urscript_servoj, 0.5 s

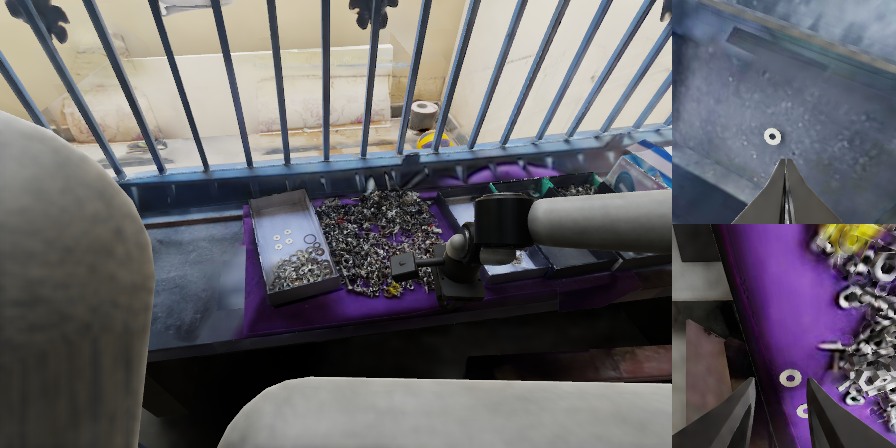R joints -59 49 -85 -117 9 58 -41, 382 -133 23, 0 1 -100, 100 -2 0, 32. L joints -53 85 -77 -86 43 22 -19, 383 542 53, 31 13 -94, -50 -82 -28, 0. Torso joints 560. Base. Camera 62 61 549, 69 1 -72, 2 -100 1
servoj([-1.0306, 0.8571, -1.4788, -2.0459, 0.1554, 1.0041, -0.7095]) # right
rq_move(164) # right
servoj([-0.9182, 1.4869, -1.3372, -1.5027, 0.7528, 0.3851, -0.3352]) # left
rq_move(254) # left
set_torso([0.560])
set_base([0.000, 0.000, 0.0000])

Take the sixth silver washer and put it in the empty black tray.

servoj([-1.0141, 0.8499, -1.4788, -2.0283, 0.1485, 1.0024, -0.7044]) # right
rq_move(163) # right
servoj([-0.8781, 1.4569, -1.3342, -1.4686, 0.7557, 0.3597, -0.3134]) # left
rq_move(255) # left
set_base([0.000, 0.000, 0.0003])
